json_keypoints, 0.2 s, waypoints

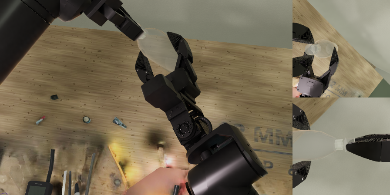R 643 -73 121, 95 25 -20, 32 -78 53, 66. L 616 -23 212, 14 -52 -85, -84 -51 17, 25. Camera 157 1 866, 43 -6 -90, -2 -100 6
{"right": {"points": [529.3, -102.5, 145.5, 629.4, -39.1, 98.5, 656.7, -106.2, 144.0]}, "left": {"points": [599.8, 38.4, 313.6, 597.3, -34.9, 216.0, 635.1, -12.0, 208.2]}}

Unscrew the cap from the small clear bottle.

{"right": {"points": [529.3, -102.5, 145.2, 631.6, -44.5, 102.0, 654.5, -100.9, 140.3]}, "left": {"points": [600.7, 40.2, 313.8, 605.1, -28.8, 214.6, 630.5, -13.3, 209.5]}}
